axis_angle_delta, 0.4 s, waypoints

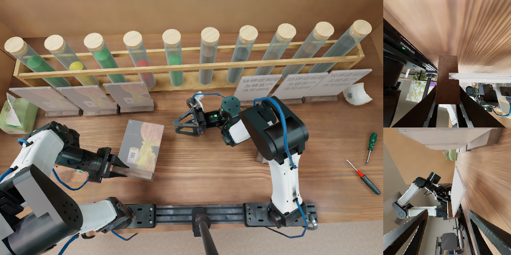R 283 67 107, -20 98 -1, -2 -1 -100, 72. L 138 242 102, -18 -66 -73, 98 -17 -8, 23. Camera 62 27 786, 31 -1 -95, -2 -100 0

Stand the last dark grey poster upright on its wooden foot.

right position: 0.2 0.2 0.0; rotation: 0.03 -0.18 -0.98 0.6; gripper: 7.2
left position: 1.4 -1.2 2.2; rotation: -0.70 -0.71 0.05 4.4; gripper: 0.0
